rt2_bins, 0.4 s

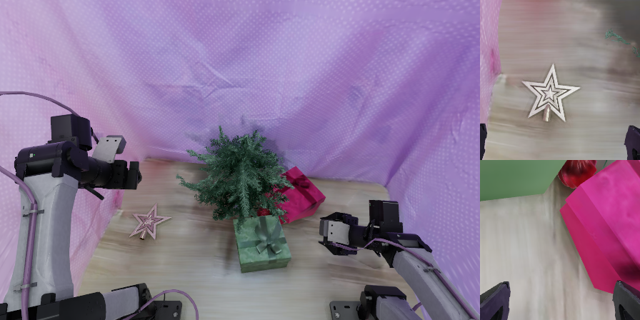R 209 -213 110, 43 63 -65, 88 -14 45, 64. L 273 351 310, 49 0 -87, -2 -100 -1, 90. Camera -101 19 828, 64 3 -77, 1 -100 -3

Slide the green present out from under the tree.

0 124 140 113 122 115 163 77 128 128 128 128 128 128 0
